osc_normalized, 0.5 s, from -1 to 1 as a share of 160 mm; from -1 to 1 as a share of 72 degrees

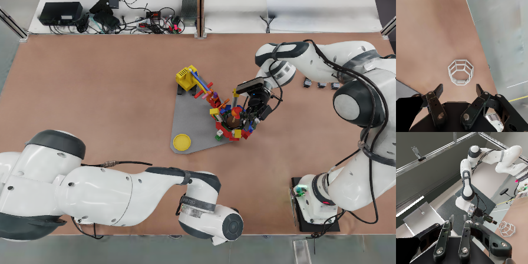R 203 -173 334, -89 37 25, 9 70 -71, 27. L -91 17 112, 12 24 -96, -90 43 0, 85. Camera -83 20 1058, 34 0 -94, 0 -100 0

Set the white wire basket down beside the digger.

[0.002, 0.000, 0.003, 0.000, 0.000, 0.000, 0.35, 0.017, 0.045, -0.194, 0.000, 0.000, 0.000, -1.00]
